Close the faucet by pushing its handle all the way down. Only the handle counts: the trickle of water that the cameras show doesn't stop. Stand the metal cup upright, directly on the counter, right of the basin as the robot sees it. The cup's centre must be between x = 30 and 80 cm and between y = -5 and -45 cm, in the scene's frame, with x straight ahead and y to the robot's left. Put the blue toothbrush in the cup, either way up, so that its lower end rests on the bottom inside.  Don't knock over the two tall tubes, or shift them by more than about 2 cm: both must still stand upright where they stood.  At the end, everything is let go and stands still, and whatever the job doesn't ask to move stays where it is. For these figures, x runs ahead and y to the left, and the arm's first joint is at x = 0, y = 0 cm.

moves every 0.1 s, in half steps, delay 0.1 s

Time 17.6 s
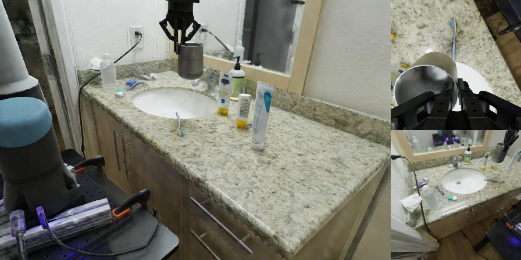C526 R487533457495600500401495488005

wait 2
R514522494
R544572475
R577632449
R587670425
R572664418
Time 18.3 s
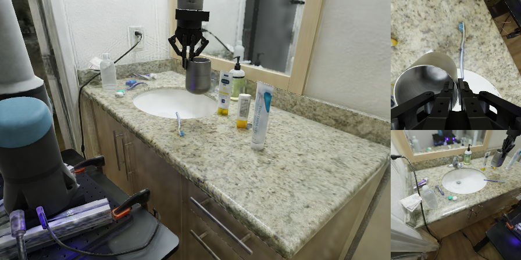C526 R496548452495600500401495488005

R545618436
R519556468
R507514491
hold
hold
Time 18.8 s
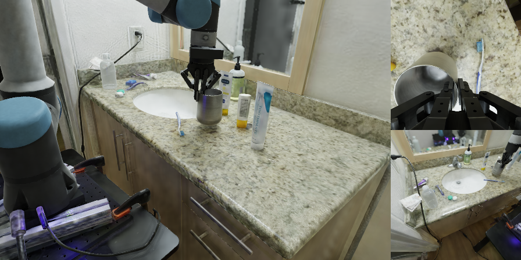C526 R504567442495600500401495488005

hold
R501502498
R501504498
R500506500
R500506500
R500506500
R500506500
R500508500
R498508499
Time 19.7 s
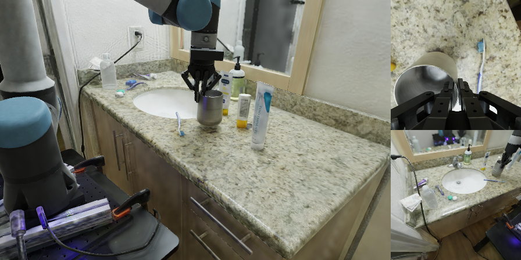C526 R504568442495600500401495488005

R498508499
R498508499
R498508499
R498508499
R498508499
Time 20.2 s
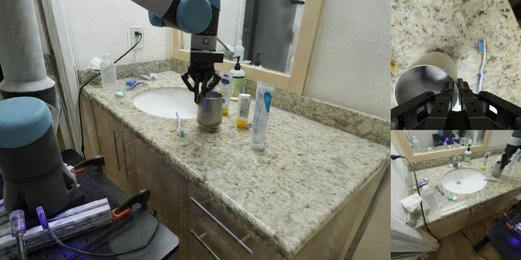C526 R504569442495600500401495488005

R500508500
R498508499
R498508499
R498508499
R500508500
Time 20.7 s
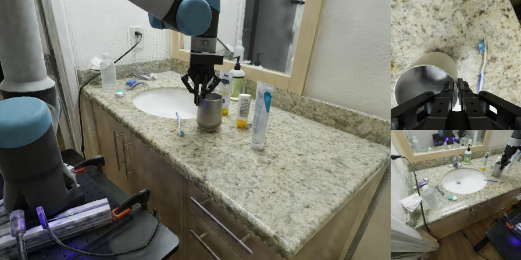C526 R504571442495600500401495488005

R500508500
R498508499
R496508499
R500500500
hold
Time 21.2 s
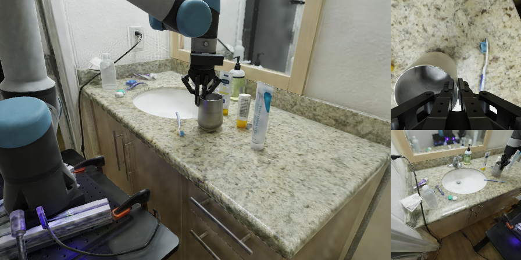C526 R504571442496600500401496488005

hold
R498504499
hold
R498502499501500498528
R498500499501500498528
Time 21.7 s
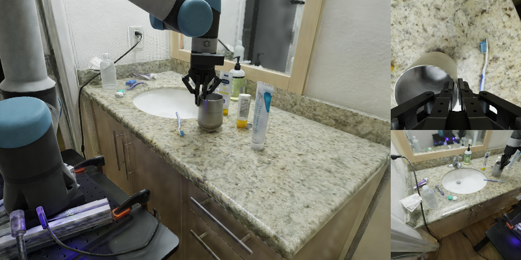C526 R504571442495600500401495488006

R500500500501500498528
R500498500500500500516
R500478500
R498460499
R495432505
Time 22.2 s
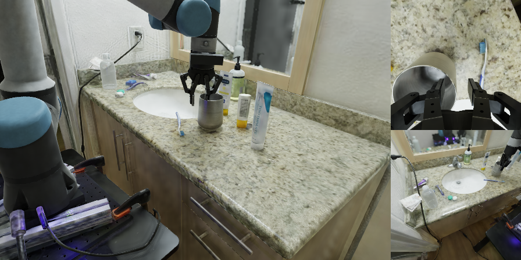C526 R504570442495600500401495488034

R490420507
R475412528
R465414544
R473444536
R489472516
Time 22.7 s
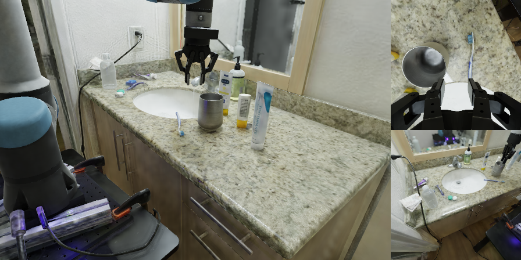C526 R499553447495600499401495488034

R500496500
hold
hold
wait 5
R495516509493500502500
R480554528474502505500
